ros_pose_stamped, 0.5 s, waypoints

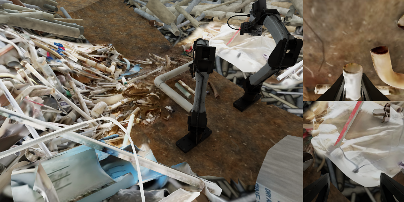R 228 -409 306, 50 -50 -71, -71 -71 0, 71. L 323 -112 47, 0 1 -100, -100 1 0, 23. Camera -353 774 859, 57 -44 -69, -61 -79 0
right_pose: {position: {x: 0.2283, y: -0.4094, z: 0.3062}, orientation: {x: 0.855, y: -0.354, z: 0.350, w: 0.146}}
right_gripper: {position: 0.0713}
left_pose: {position: {x: 0.3225, y: -0.1115, z: 0.0467}, orientation: {x: -0.703, y: 0.711, z: 0.004, w: 0.002}}
left_gripper: {position: 0.0233}

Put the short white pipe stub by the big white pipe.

right_pose: {position: {x: 0.2283, y: -0.4094, z: 0.3062}, orientation: {x: 0.854, y: -0.354, z: 0.351, w: 0.145}}
right_gripper: {position: 0.0724}
left_pose: {position: {x: 0.3285, y: -0.1124, z: 0.0216}, orientation: {x: -0.707, y: 0.707, z: -0.001, w: 0.001}}
left_gripper: {position: 0.0000}
